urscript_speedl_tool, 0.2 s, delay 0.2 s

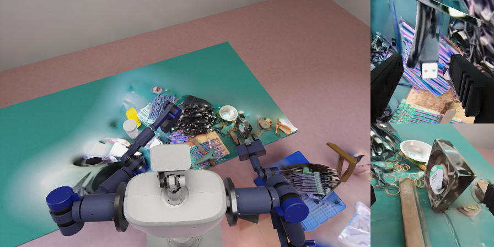R 348 1202 616, -6 37 93, 95 -25 16, 82. L -114 1245 720, 3 100 5, 61 -6 79, 35. Camera 1349, -2 85 52, 100 2 0

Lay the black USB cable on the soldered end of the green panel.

speedl(in_tool([0.000, 0.000, 0.000, 0.00, 0.00, 0.00]), a=5) # right
rq_move(0) # right
speedl(in_tool([0.004, -0.007, 0.006, 0.00, 0.00, 0.00]), a=5) # left
rq_move(255) # left
